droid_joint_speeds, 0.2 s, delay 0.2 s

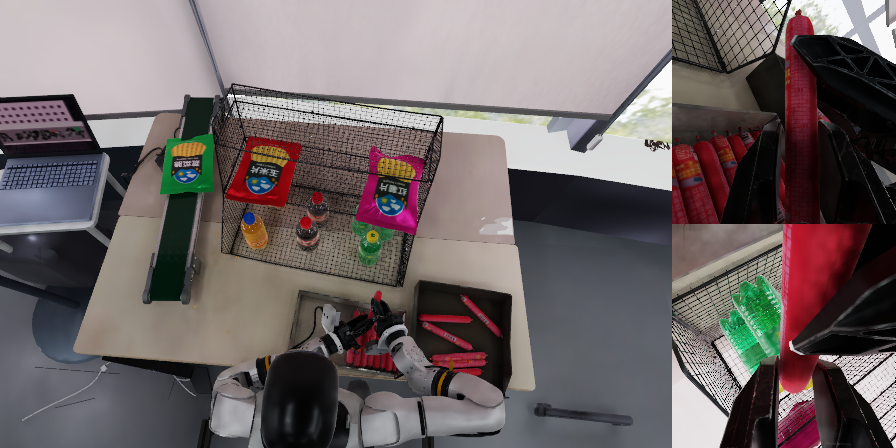R joints -36 -98 78 -49 -72 35 15, 270 -142 114, 85 34 -40, -6 82 57, 16. L joints -23 20 -62 -17 -71 -5 19, 232 -125 93, 58 -81 -8, -49 -43 75, 19. Camera -10 -43 1113, 44 1 -90, 5 -100 1

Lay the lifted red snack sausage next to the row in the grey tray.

[0.00, 0.00, 0.00, 0.00, 0.00, 0.00, 0.00, 0.97, -0.01, 0.02, 0.01, 0.01, -0.02, 0.00, -0.03, 0.91]
